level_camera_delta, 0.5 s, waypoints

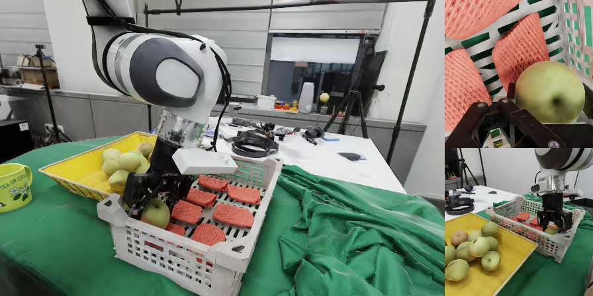R -127 287 361, -29 94 -16, -60 -31 -73, 70. Camera 357, 2 34 94, 100 -5 0

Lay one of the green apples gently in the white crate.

R500500504505500499460
